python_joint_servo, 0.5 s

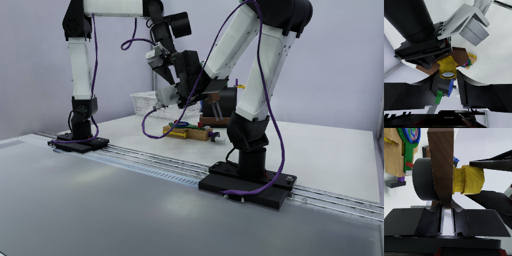R joints 74 73 23 34 45 -97, 222 -47 189, 87 46 -19, 2 36 93, 14. L joints -56 90 89 -73 13 109, 188 19 213, -3 -34 -94, -24 91 -33, 44. Camera -598 -497 284, 83 50 -23, 51 -86 0
right.servo_j([1.292, 1.267, 0.398, 0.590, 0.792, -1.692])
right.gripper.move(0.014)
left.servo_j([-0.984, 1.566, 1.545, -1.277, 0.219, 1.898])
left.gripper.move(0.044)

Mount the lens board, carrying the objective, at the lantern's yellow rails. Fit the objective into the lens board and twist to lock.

right.servo_j([1.294, 1.267, 0.395, 0.599, 0.787, -1.696])
right.gripper.move(0.000)
left.servo_j([-0.981, 1.559, 1.534, -1.270, 0.219, 1.952])
left.gripper.move(0.000)
